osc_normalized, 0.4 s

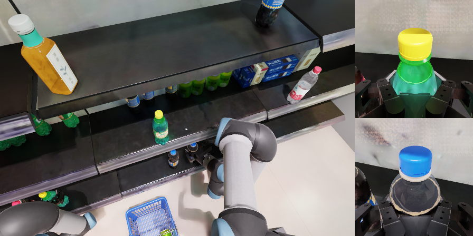R 564 -248 161, 83 25 -50, 30 -96 0, 60. L 565 553 164, 87 8 -49, 9 -100 0, 56. Camera 145 2 1279, 49 -18 -85, -34 -94 1

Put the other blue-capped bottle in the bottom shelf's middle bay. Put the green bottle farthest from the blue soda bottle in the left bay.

[-0.001, -0.003, -0.017, 0.000, 0.000, 0.000, 0.53, -0.003, 0.003, -0.017, 0.000, 0.000, 0.000, 0.59]
